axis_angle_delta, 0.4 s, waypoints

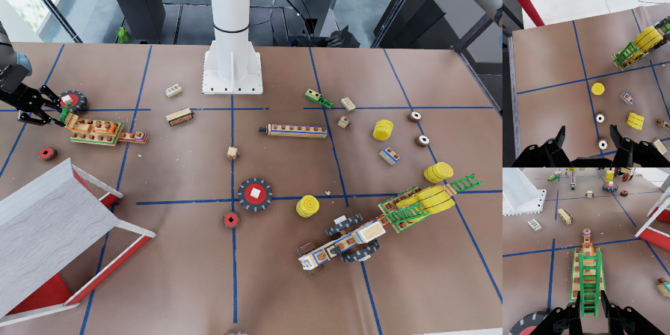R 315 -579 94, 9 49 -86, 99 -16 1, 41. L 462 818 257, 11 1 -99, -21 -98 -3, 87. Camera 803 5 700, -42 7 -90, 6 100 5

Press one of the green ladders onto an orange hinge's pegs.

right position: -0.3 -0.1 0.1; rotation: -0.99 0.16 0.01 30.5; gripper: 4.1
left gripper: 8.7
